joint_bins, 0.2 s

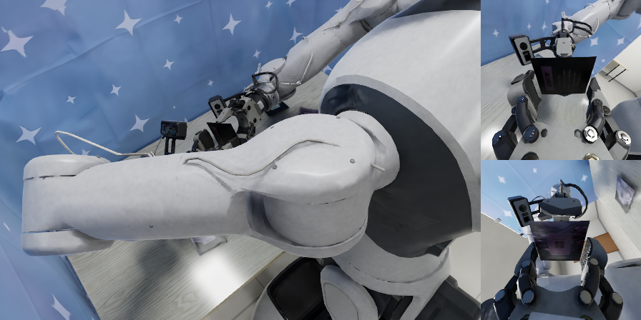R joints -7 -77 -43 -62 116 -21 63, 343 110 182, -26 96 0, -48 -13 -87, 78. L joints 7 -40 50 -89 22 -36 58, 341 120 179, 26 -97 0, -83 -22 50, 82. Camera -101 425 833, 45 -37 -81, -63 -78 0

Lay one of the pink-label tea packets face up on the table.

128 128 128 128 128 128 128 128 128 128 128 128 128 128 128 219
